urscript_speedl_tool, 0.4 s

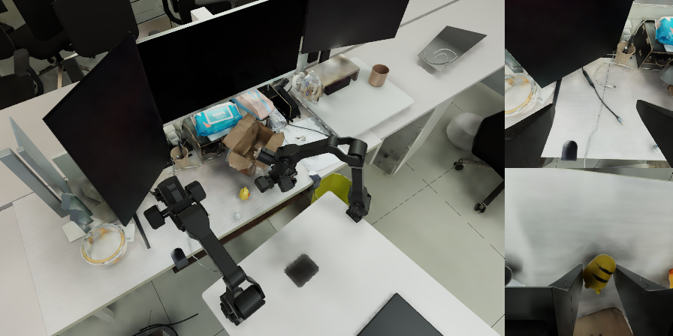R 80 1207 763, -22 97 9, -79 -12 -60, 28. L -262 930 527, -45 66 60, 80 -2 61, 85. Camera 1230, 0 82 57, 100 0 0

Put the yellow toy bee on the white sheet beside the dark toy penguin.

speedl(in_tool([0.000, -0.002, 0.001, 0.01, 0.00, 0.00]), a=5) # right
rq_move(118) # right
speedl(in_tool([0.000, 0.000, 0.000, 0.00, 0.00, 0.00]), a=5) # left
rq_move(2) # left
